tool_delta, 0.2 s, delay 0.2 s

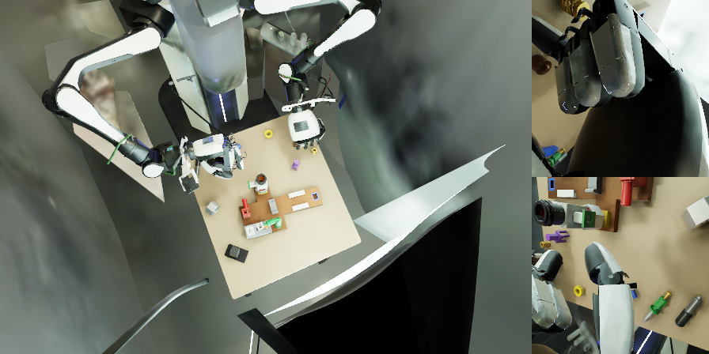R -88 1306 401, 51 86 8, -76 49 -42, 24, tips 43 99 65, 46 48 71, 22 75 5, 35 74 -9, 46 75 -28. L 140 1446 567, -24 97 -3, 15 1 -99, 14, tips 39 -94 70, 39 -52 72, 22 -73 14, 36 -74 -2, 51 -73 -16. Camera 1452, 0 96 28, 100 0 0

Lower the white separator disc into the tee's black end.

R500500500500500500506t500499500i500501500 L458525452499494499490t500500500
